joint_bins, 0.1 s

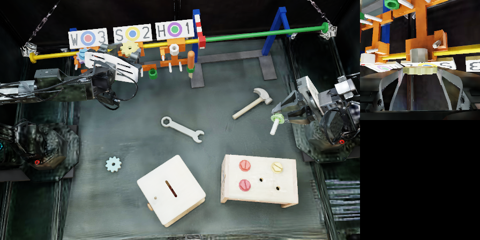R joints 5 -64 51 0 49 -61, -18 -244 270, -7 79 -60, -42 -57 -70, 25. L joints 6 -20 30 60 60 97, 201 147 296, 79 -34 -51, 40 91 1, 50. Camera -309 23 1003, 37 -1 -93, -6 -100 -2

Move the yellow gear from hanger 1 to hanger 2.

128 128 128 129 128 127 0 128 128 128 128 128 128 41
